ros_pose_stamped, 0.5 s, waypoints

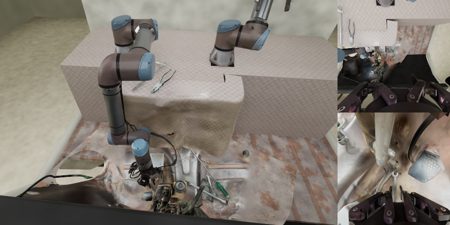R 623 -68 40, 14 15 -98, 70 -71 0, 24. L 379 358 893, 46 2 -89, 1 100 3, 87. Camera 1117 82 1113, -71 -7 -70, -10 100 0
right_pose: {position: {x: 0.6233, y: -0.0683, z: 0.0400}, orientation: {x: -0.920, y: -0.379, z: -0.095, w: 0.040}}
right_gripper: {position: 0.0236}
left_pose: {position: {x: 0.3790, y: 0.3584, z: 0.8927}, orientation: {x: 0.010, y: 0.972, z: 0.011, w: 0.235}}
left_gripper: {position: 0.0875}

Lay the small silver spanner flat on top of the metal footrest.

right_pose: {position: {x: 0.6237, y: -0.0658, z: 0.0167}, orientation: {x: -0.919, y: -0.380, z: -0.094, w: 0.040}}
right_gripper: {position: 0.0237}
left_gripper: {position: 0.0876}
